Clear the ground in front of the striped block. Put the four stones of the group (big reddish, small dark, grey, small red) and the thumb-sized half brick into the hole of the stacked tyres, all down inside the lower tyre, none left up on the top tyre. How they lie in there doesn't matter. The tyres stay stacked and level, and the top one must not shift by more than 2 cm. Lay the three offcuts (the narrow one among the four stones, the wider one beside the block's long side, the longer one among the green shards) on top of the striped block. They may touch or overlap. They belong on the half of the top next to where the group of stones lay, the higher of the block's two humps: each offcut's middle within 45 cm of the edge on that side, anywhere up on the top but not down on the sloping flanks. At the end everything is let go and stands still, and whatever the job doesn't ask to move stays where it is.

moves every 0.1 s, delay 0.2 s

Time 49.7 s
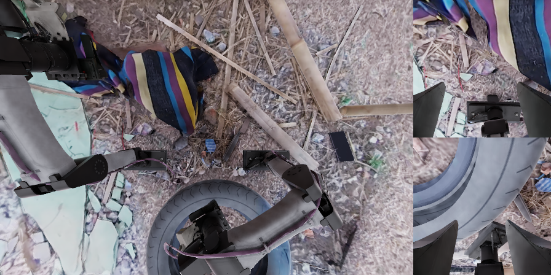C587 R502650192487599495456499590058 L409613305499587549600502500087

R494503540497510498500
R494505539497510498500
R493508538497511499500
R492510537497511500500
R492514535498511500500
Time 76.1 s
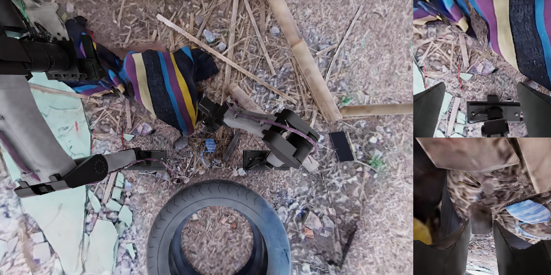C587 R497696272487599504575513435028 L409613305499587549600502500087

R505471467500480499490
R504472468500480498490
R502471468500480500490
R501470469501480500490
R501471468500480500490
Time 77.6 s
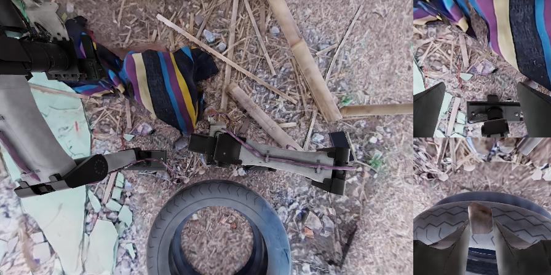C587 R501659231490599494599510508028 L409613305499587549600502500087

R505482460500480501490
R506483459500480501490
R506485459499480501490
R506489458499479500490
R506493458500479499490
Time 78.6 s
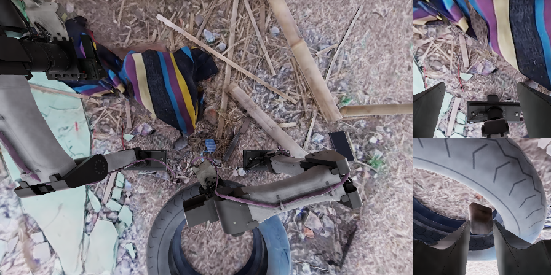C587 R506646196491599487578515561028 L409613305499587549600502500087

R507516457502480498490
R507519458502480498490
R506521459502480499490
R506524460502480499490
R507526461502481499490
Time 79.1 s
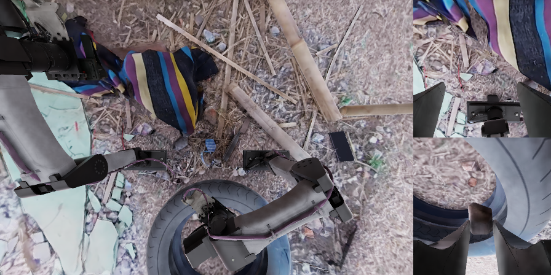C587 R509650178496599486558514581028 L409613305499587549600502500087

R508529463502481498490
R509531464503481498490
R509532464502481499490
R509533465502480499490
R510534466502480499490
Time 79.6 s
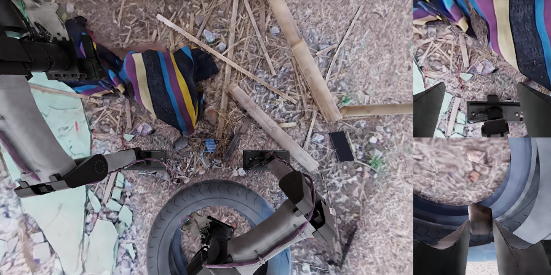C587 R511660162499599487536513593028 L409613305499587549600502500087

R510536467502481499490
R511538468502481498490
R511538469502481498490
R512539469501481498490
R513540470501481499490
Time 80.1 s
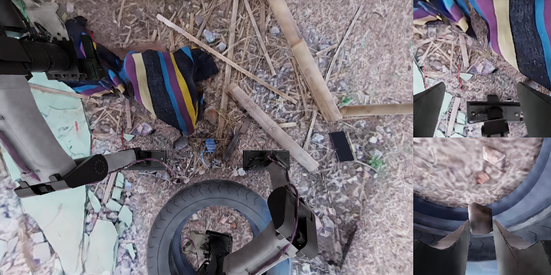C587 R514671149502599487512513598028 L409613305499587549600502500087

R513541471501481499490
R513542472501481499490
R513544474501482498490
R514545476501482498490
R511534485501488498490
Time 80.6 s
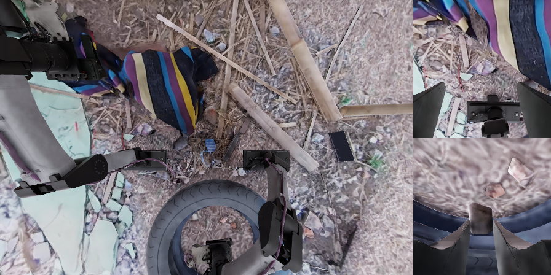C587 R517685137504599486489514598028 L409613305499587549600502500087

R510532489502490498490
R509531489501491499490
R508534488501492499490
R511529494502493498490
R510527498502495498490
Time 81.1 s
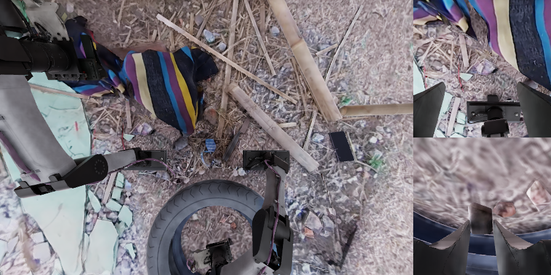C587 R518694131505599486477515596028 L409613305499587549600502500087

R507524499502497498490
R508526501503498498490
R509528503504498497490
R509527503504499497490
R510526504504499497490
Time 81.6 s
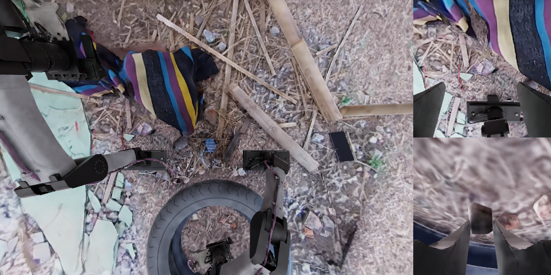C587 R518699129505599485473516595028 L409613305499587549600502500087

R510526503503499497490
R510526504503499497490
R512525506504499497490
R513524509505499496490
R513523510506499496490
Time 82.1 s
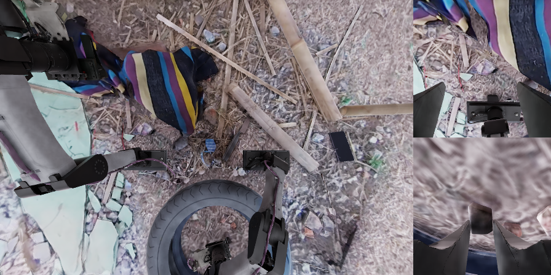C587 R517702128504598483473517595028 L409613305499587549600502500087

R513522509506499496490
R513521509505499496490
R513520508505499497490
R511517507504499497490
R507510504503499498490
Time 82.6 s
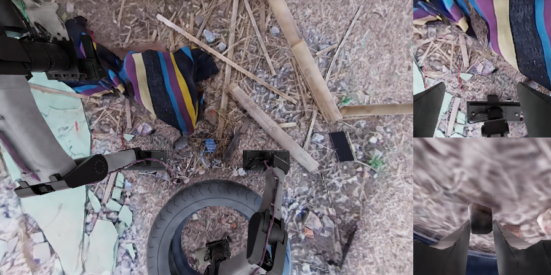C587 R519705129506599486473515595028 L409613305499587549600502500087

R502504501
hold
hold
hold
R500499500500500500540
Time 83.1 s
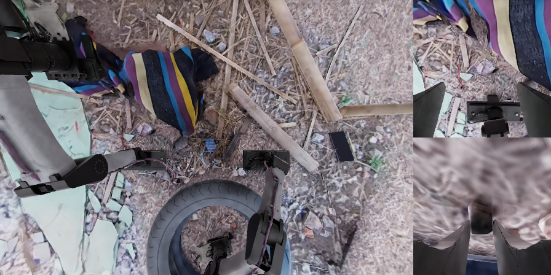C587 R520708130508599488472513595028 L409613305499587549600502500087

R500499500500500500540
R500499500500500500536
R500499500500500500508
R499499499499500500505
hold
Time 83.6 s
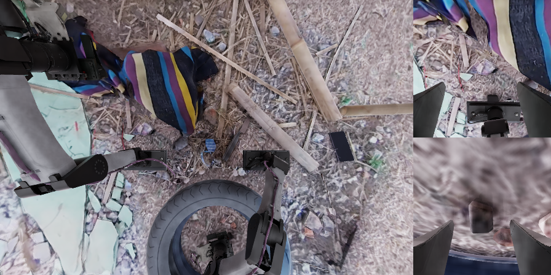C587 R521708130508599488472513595073 L409613305499587549600502500087

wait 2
R498486497498500502500
R497472494496500502500
R495459498497500502500
R493446500496499503500
R486441502494498506500
R482442506493496507500
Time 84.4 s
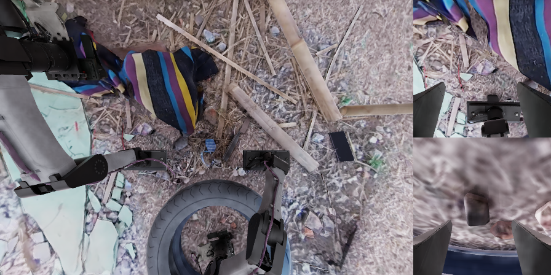C587 R522703133511599492472511595074 L409613305499587549600502500087

R477448515495496507500
R475454522496495507500
R474456524497495508500
R476456525497494509500
R477457527498494509500
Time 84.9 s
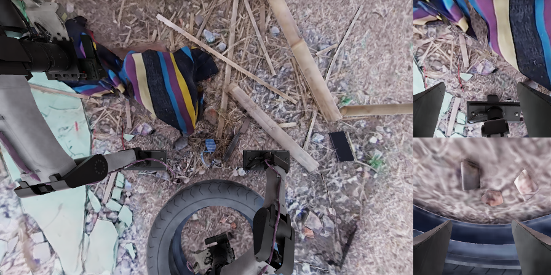C587 R517686138508599488467514594074 L409613305499587549600502500087

R478459529498494509500
R478460530498494509500
R478460531499494509500
R480461533500494509500
R479462531499495509500
